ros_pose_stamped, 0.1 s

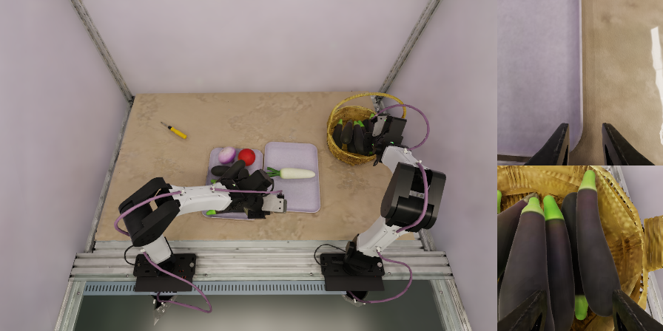R 436 -444 109, 69 -22 -69, -13 -98 18, 48. L 182 -43 50, 10 -53 -84, -98 9 -17, 27. Camera -158 18 954, 49 1 -87, 0 -100 -1
right_pose: {position: {x: 0.4359, y: -0.4442, z: 0.1090}, orientation: {x: 0.919, y: -0.028, z: 0.378, w: 0.107}}
right_gripper: {position: 0.0482}
left_pose: {position: {x: 0.1820, y: -0.0433, z: 0.0504}, orientation: {x: 0.631, y: -0.724, z: 0.241, w: 0.143}}
left_gripper: {position: 0.0270}

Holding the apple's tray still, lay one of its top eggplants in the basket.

right_pose: {position: {x: 0.4015, y: -0.3924, z: 0.1501}, orientation: {x: 0.905, y: -0.026, z: 0.414, w: 0.100}}
right_gripper: {position: 0.0490}
left_pose: {position: {x: 0.2212, y: -0.0154, z: 0.1417}, orientation: {x: 0.729, y: -0.621, z: 0.269, w: 0.104}}
left_gripper: {position: 0.0278}
